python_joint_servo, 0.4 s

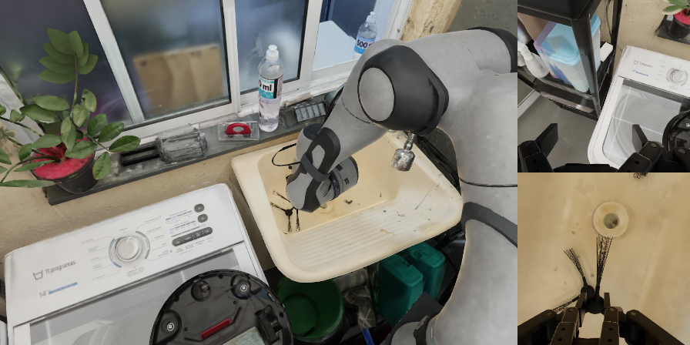R joints -20 45 1 -128 -10 176 86, 491 -480 78, 5 -2 -100, -99 10 -5, 25. L joints 4 -64 6 -160 1 127 7, 355 379 613, 52 -1 -86, -1 -100 1, 88. Camera 148 0 994, 46 -40 -79, -66 -75 0
right.servo_j([-0.342, 0.782, 0.018, -2.238, -0.171, 3.071, 1.502])
right.gripper.move(0.025)
left.servo_j([0.068, -1.121, 0.098, -2.799, 0.015, 2.212, 0.122])
left.gripper.move(0.088)

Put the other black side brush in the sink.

right.servo_j([-0.330, 0.924, 0.009, -2.125, -0.165, 3.100, 1.509])
right.gripper.move(0.000)
